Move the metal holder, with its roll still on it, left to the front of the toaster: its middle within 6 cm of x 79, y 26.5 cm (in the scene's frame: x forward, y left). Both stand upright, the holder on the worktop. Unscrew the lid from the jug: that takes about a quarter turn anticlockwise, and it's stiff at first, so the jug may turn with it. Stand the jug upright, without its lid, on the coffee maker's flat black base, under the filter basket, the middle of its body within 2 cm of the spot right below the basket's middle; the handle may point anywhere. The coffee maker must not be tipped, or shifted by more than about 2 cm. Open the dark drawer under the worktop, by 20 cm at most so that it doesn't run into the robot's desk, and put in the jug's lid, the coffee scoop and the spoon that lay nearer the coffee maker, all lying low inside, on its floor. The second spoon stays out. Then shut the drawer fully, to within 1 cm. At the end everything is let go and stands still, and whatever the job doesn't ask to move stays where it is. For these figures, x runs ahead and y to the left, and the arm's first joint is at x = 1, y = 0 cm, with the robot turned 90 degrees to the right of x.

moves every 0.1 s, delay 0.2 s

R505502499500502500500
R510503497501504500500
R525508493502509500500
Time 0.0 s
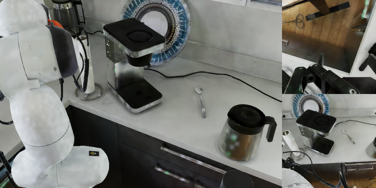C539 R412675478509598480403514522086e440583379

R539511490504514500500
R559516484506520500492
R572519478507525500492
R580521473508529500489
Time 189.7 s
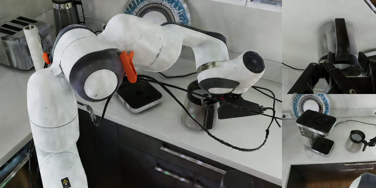C539 R568685462491587548402499483056e470587386

R499498500
R499498500
hold
hold
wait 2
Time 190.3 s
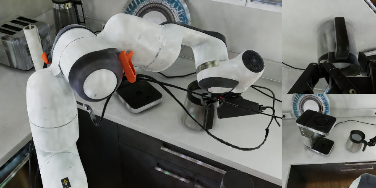C539 R568684462491587548402500482056e469587386

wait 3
R501503502
R501505503
R501513508500502500500
R501519512500503500500
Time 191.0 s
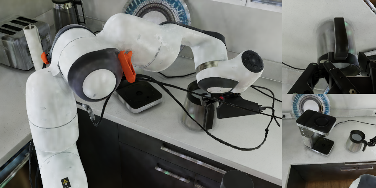C539 R567684462491587548402500483056e469587386

R501526516500504500500
R502531518500503501500
R502533518
R503533517
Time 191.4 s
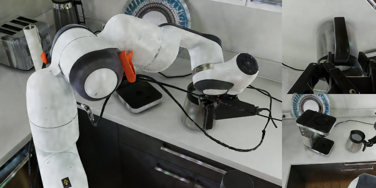C539 R566688464493587549401501485056e470587387

R504530516
R505527515
R505521512
R506516509
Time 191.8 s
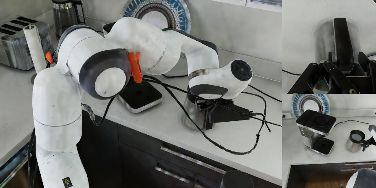C539 R565696468493587549401499487056e473589389

R506510507
R506506505
R506504505
R506504505
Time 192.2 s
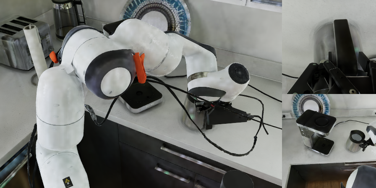C539 R565700470493587548401499487056e475590391

R506504505
R506504504
R506503504
R505502503
R504501502
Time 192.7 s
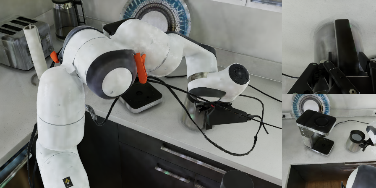C539 R566701471493587549401499487056e475590391

R502499501
hold
hold
hold
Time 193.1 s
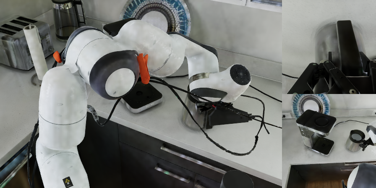C539 R567701471493587549401500486056e477591392

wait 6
R498500499499500500460
R498500499499500500460
R498500499499500500460
R498500499500500500460
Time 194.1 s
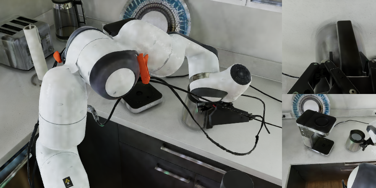C539 R567701471493587549401500486048e477591392

R498500499500500500465
R498500499499500500468
R498500499499500500468
R498500499499500500468
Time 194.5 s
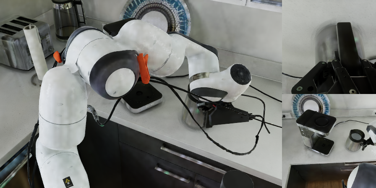C539 R567701471493587549401500486032e477591392

R498500499
R498500499
R498500499
hold
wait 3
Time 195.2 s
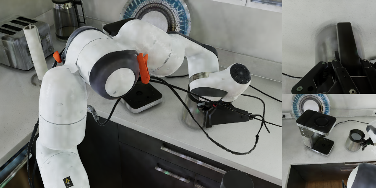C539 R567701472493587548401500486032e477591392

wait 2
R500498498
R500496498
R500489499501501500490
R500483500
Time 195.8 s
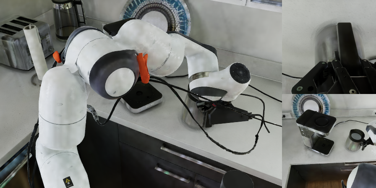C539 R567701472493587548401500486031e476591392

R496475503502498500490
R492470506502496501490
R484469512502492500490
R479468519503490500490
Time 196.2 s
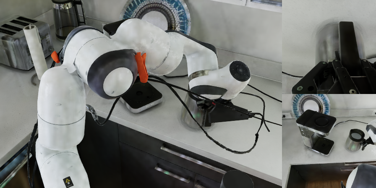C539 R566699472493587548401499486030e475590391

R474468526503487499490
R470470531504485499490
R472472530504485498490
R476474527504485498490
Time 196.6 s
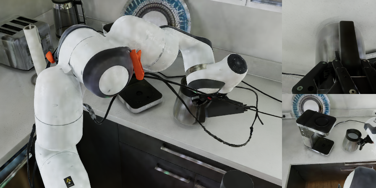C539 R558695475486588546403497477030e473589391

R485477520504488497490
R493478515504491498490
R501479511505494498490
R504480508505496498490
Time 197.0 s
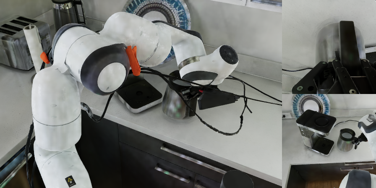C539 R549694482481588544406496466030e470588392

R506480508505497498490
R507480508505497498490
R507480508505497498490
R507480508505497498490
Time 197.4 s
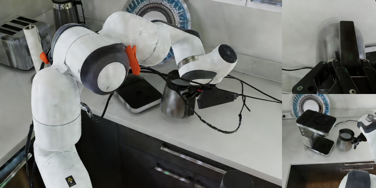C539 R548693482480588543407497464030e470588392

R506481507504498499490
R505485506504499500490
R503491504
R502498502
